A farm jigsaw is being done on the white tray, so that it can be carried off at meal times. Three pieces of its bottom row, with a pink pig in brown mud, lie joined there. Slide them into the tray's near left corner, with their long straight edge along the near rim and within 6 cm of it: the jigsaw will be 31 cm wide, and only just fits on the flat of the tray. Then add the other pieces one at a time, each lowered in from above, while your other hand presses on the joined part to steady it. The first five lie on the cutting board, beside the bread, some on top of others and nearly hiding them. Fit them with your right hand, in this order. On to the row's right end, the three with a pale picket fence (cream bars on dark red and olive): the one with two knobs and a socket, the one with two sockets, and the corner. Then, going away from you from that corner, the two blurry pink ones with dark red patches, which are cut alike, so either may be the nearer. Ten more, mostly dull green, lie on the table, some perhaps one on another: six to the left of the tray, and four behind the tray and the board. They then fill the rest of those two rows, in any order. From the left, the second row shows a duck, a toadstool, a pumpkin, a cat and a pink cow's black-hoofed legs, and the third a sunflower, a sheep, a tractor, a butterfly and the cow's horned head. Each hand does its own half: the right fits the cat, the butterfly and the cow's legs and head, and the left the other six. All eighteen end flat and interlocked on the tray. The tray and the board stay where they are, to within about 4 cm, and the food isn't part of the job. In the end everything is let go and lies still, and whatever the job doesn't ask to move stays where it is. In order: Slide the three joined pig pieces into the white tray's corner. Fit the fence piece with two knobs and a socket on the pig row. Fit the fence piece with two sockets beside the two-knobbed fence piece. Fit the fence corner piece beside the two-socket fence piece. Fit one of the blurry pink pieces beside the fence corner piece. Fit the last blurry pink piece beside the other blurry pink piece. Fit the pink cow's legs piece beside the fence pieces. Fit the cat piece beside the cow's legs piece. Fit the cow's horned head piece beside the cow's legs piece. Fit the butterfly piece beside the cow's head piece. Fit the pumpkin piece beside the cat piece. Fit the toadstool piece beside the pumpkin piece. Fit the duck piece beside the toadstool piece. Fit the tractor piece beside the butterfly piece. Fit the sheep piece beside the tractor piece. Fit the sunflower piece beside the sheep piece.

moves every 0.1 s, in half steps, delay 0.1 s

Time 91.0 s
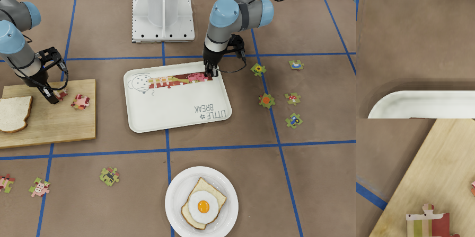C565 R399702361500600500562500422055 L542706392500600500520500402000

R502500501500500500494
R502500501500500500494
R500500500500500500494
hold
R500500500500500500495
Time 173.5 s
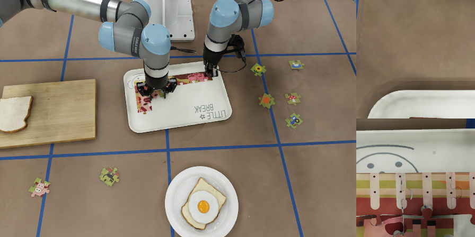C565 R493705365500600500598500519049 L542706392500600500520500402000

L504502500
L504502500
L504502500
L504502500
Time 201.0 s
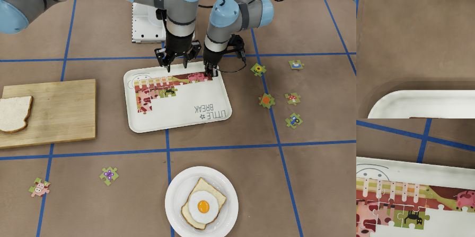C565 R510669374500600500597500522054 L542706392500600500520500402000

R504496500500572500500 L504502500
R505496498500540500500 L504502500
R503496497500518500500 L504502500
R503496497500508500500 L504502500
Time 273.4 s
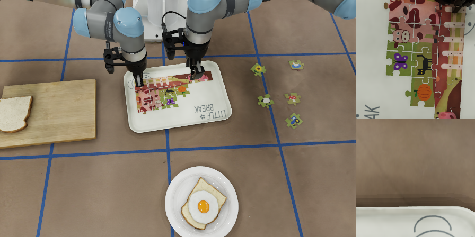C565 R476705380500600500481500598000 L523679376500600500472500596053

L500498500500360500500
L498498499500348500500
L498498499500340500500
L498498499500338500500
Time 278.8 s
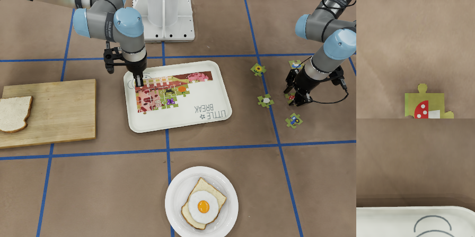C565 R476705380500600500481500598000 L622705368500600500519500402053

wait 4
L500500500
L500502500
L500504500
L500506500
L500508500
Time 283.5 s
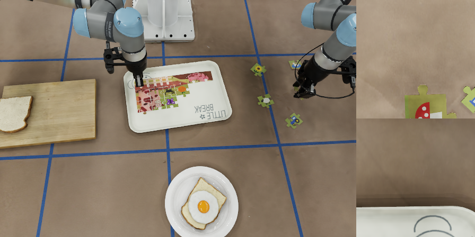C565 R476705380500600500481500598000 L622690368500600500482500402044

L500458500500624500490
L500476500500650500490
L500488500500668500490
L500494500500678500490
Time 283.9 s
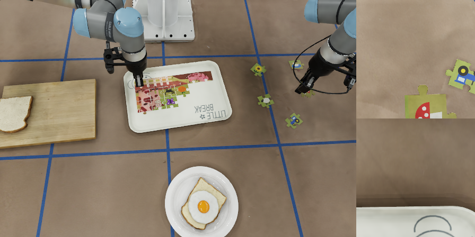C565 R476705380500600500481500598000 L622684368500600500440500420044

L500498500500682500490
L500500500500644500490
L500500500500602500490
L500500500500564500490
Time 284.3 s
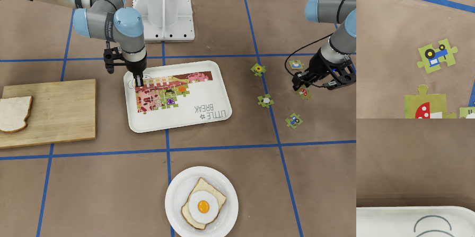C565 R476705380500600500481500598000 L622684368500600500403500475044

L500500500500534500490
L500500500500516500490
L500500500500508500490
hold
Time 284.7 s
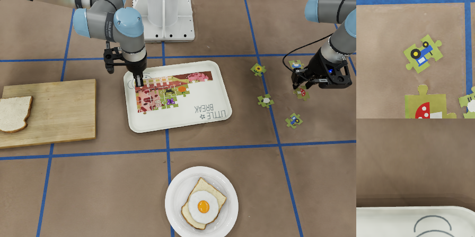C565 R476705380500600500481500598000 L622684368500600500400500495044

hold
hold
hold
L492502499500502500490
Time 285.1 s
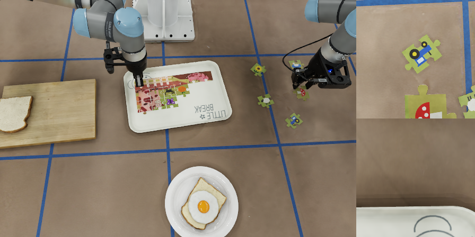C565 R476705380500600500481500598000 L622684368500600500400500497044

L476508496500514500490
L447516492501530498490
L411528490501550498490
L376538490501568498490
L340546492501586498490
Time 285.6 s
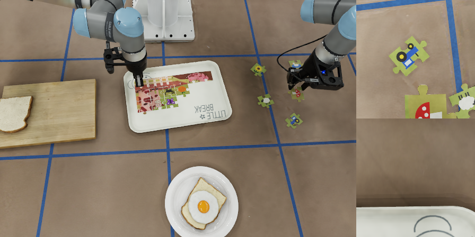C565 R476705380500600500481500598000 L616685367500600500400500508044

L308552500501602498490
L285552509501612498490
L266552521501620498490
L256548534501622498490
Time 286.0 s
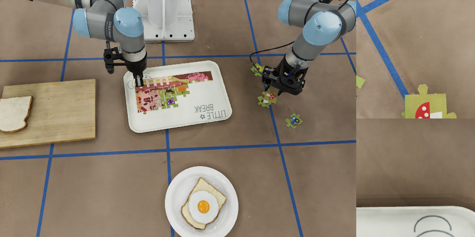C565 R476705380500600500481500598000 L595691366501600500411501546044

L253540546500622500490
L260534555502616501490
L278526560501608503490
L302518560501596503490
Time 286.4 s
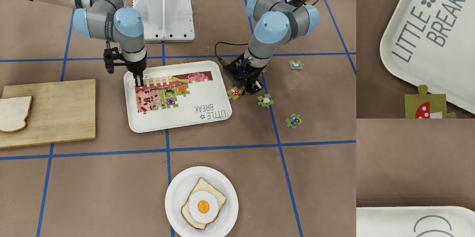C565 R476705380500600500481500598000 L566696371501600500444501583044

L336512555501578503490
L378508545499558502490
L421506531500538500490
L453504519500522500490
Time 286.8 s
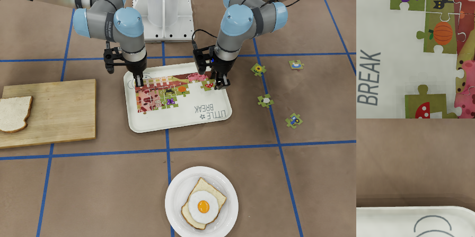C565 R476705380500600500481500598000 L546697377500600500476500597044

L476502511500510500490
L487502505
L494502504
L497502503
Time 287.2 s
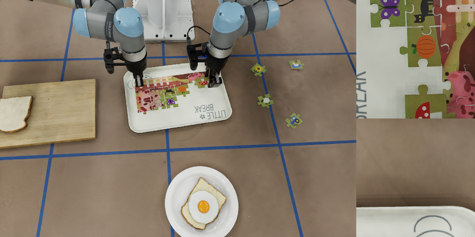C565 R476705380500600500481500598000 L542697379500600500482500598044

L497502501
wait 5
L487514499
L463540495
L450552494500498500490
L455546494
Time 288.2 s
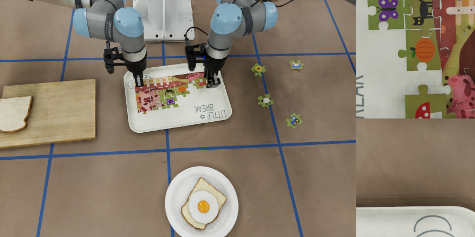C565 R476705380500600500481500598000 L540699379500600500482500598044

L467534496
L481518498
L489510500
L496504500
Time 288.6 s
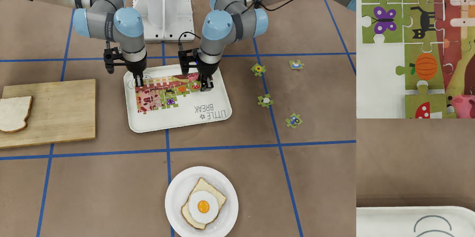C565 R476705380500600500481500598000 L536704378500600500481500598044

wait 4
L500502500
L501504498
L501506498
L501506498
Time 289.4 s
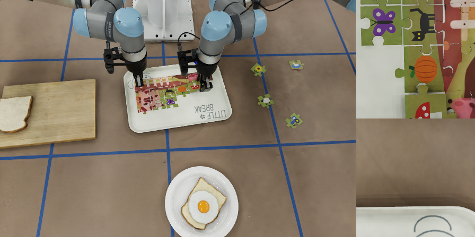C565 R476705380500600500481500598000 L535705378500600500481500598044

L500506500
L500504500
hold
hold
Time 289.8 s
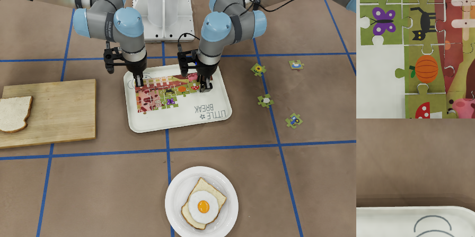C565 R476705380500600500481500598000 L535705378500600500481500598044

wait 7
L500500500500500500514
L500500500500500500510
L500500500500500500510
L500500500500500500510
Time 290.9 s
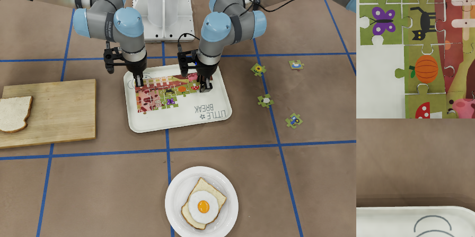C565 R476705380500600500481500598000 L535706378500600500481500598047

L500490500500500500505
L500480500
L500456500
L500432500
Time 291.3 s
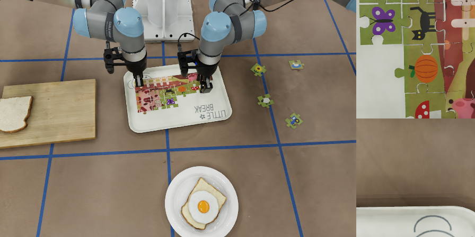C565 R476705380500600500481500598000 L535705379500600500481500598054

L501414498
L501402498
L501398498
L501394498
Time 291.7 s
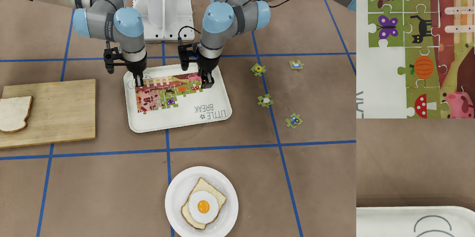C565 R476705380500600500481500598000 L535696379500600500481500598054

L501394498
L501392498
L501392498
L501392498
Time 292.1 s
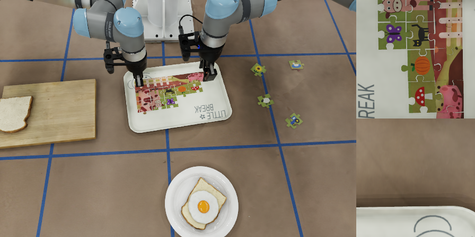C565 R476705380500600500481500598000 L535684379500600500481500598054

L501392498
L501392498
L503392499
L503392499
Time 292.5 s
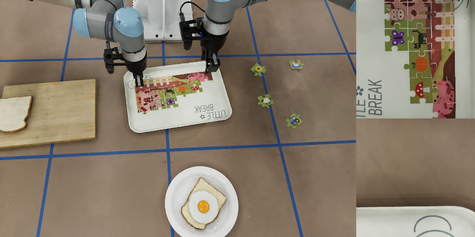C565 R476705380500600500481500598000 L535671378500600500481500598054

L503394499
L501394498
L501418498
L501442498
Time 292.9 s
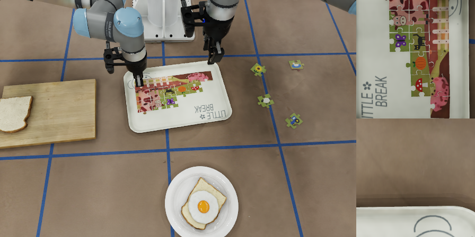C565 R476705380500600500481500598000 L535659378500600500481500598054

L501466498
L503482499
L503490499
L500494500
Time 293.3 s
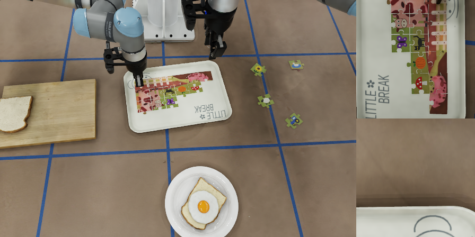C565 R476705380500600500481500598000 L535654378500600500481500598054

hold
hold
hold
hold
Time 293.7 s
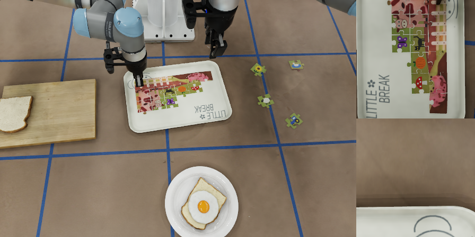C565 R476705380500600500481500598000 L535653378500600500481500598054

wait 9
L503500499500454500500
L503500499500408500500
L503500499500366500500
L500500500500338500500
L500498500500324500500
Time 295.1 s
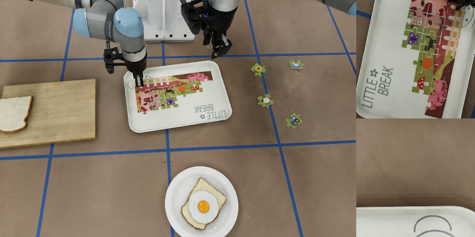C565 R476705380500600500481500598000 L535653378500600500453500588054

L500498500500316500500
L500498500500312500500
L500498500500306500500
L500498500500302500500
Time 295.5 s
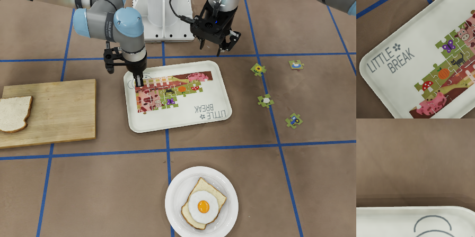C565 R476705380500600500481500598000 L535653378500600500407500537054

L500498500500296500500
L500498500500338500500
L500498500500378500500
L500498500500418500500
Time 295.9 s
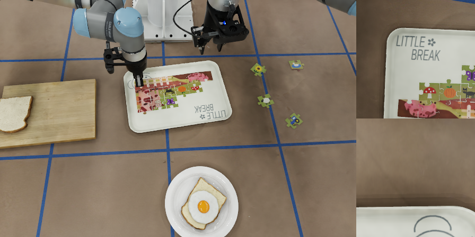C565 R476705380500600500481500598000 L535653378500600500405500469054

L500498500500454500500
L500498500500476500500
L504504500500486500500
L518520499500488500500
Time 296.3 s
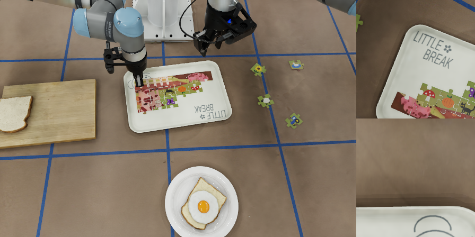C565 R476705380500600500481500598000 L535653378500600500417501444054

L539546501500482500500
L567576505500472500500
L598604510500460500500
L630628517500450500500
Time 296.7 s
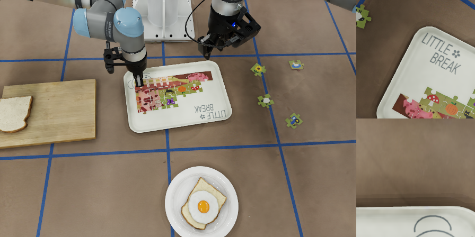C565 R476705380500600500481500598000 L540658378500600500423501436054

L660644528500440500500
L689650541500432500500
L714648554500426500500
L672610546500444500500
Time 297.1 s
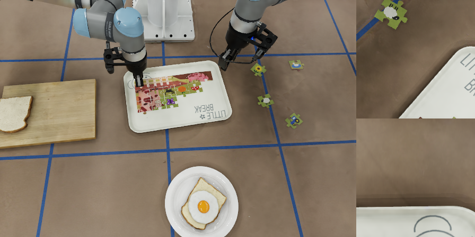C565 R476705380500600500481500598000 L557674381500600501442501418054

L685600556500442500500
L695588567500438500500
L716582581500432500500
L731572591498430499500
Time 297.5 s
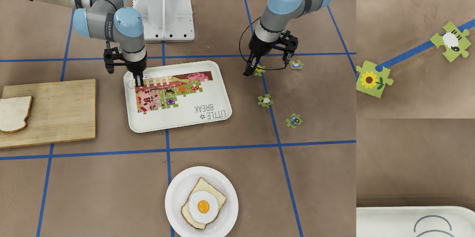C565 R476705380500600500481500598000 L580688388500600501467501406054

L728554597498430499500
L714536595498436499500
L688520588500444500500
L655510574500456500500
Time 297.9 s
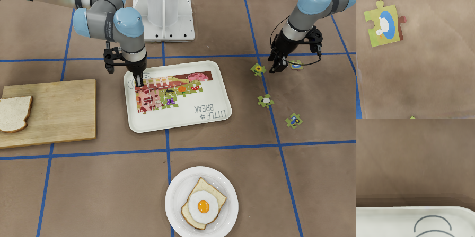C565 R476705380500600500481500598000 L607695399500600500498500400054

L615502556500470500500
L574500536500482500500
L543500521500492500500
L521500511
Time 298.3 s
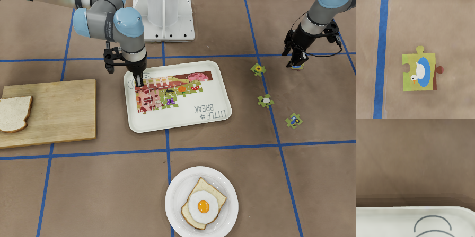C565 R476705380500600500481500598000 L622696406500600500515500401054

L511500505
L506500502
hold
hold
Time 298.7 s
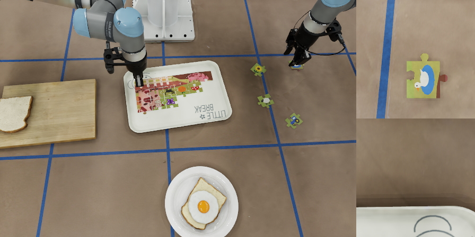C565 R476705380500600500481500598000 L624696407500600500517500401054

hold
hold
hold
hold
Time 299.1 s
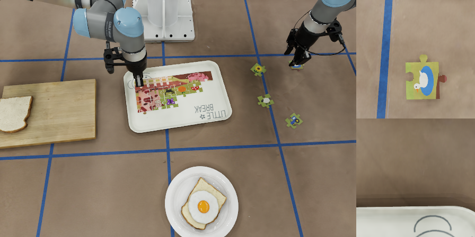C565 R476705380500600500481500598000 L624696407500600500515500401054

hold
L518520503
L552558510500496500500
L572576514
L564566513
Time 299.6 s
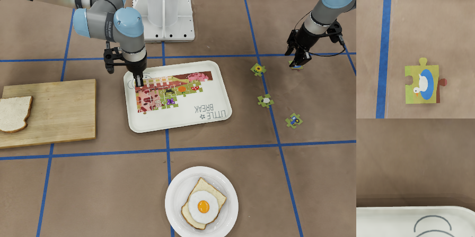C565 R476705380500600500481500598000 L627698407500600500515500401054

L548548510
L527526507
L514514504
L506506502
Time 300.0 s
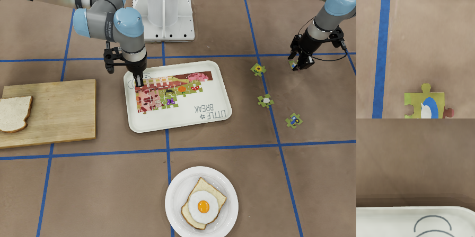C565 R476705380500600500481500598000 L633705409500600500516500401054

L504502502
hold
hold
hold
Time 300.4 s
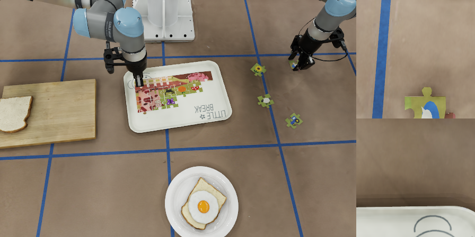C565 R476705380500600500481500598000 L634706409500600500516500401054

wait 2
L498502499
L498504499
L498506499
L498508499
L496508498
L496508498
L496506498
L496506498
